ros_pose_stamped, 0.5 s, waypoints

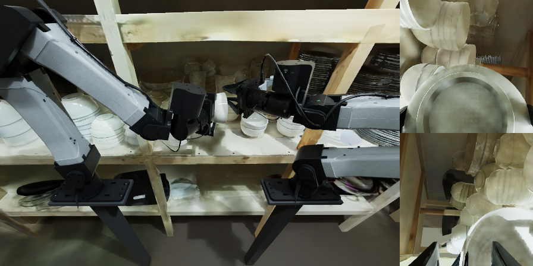R 205 -98 232, 74 66 -13, 3 -22 -98, 39. L 192 -53 180, 85 -50 -19, 21 0 98, 86. Camera -256 -4 427, 79 -1 -61, -1 -100 1
right_pose: {position: {x: 0.2050, y: -0.0979, z: 0.2317}, orientation: {x: -0.710, y: 0.244, z: -0.322, w: 0.577}}
right_gripper: {position: 0.0392}
left_pose: {position: {x: 0.1923, y: -0.0526, z: 0.1802}, orientation: {x: 0.648, y: 0.415, z: 0.286, w: 0.571}}
left_gripper: {position: 0.0865}

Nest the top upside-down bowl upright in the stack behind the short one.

right_pose: {position: {x: 0.2082, y: -0.0894, z: 0.2265}, orientation: {x: -0.710, y: 0.254, z: -0.330, w: 0.568}}
right_gripper: {position: 0.0402}
left_pose: {position: {x: 0.1913, y: -0.0513, z: 0.1768}, orientation: {x: 0.645, y: 0.417, z: 0.288, w: 0.572}}
left_gripper: {position: 0.0601}
